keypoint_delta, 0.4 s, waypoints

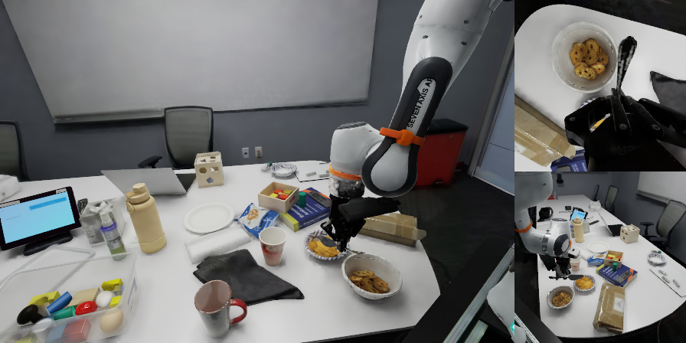R 203 508 554, -2 100 -8, -96 -4 -28, 7. Camera 630, -3 42 91, 100 7 0

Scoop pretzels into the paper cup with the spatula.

R497474463493497473504498490
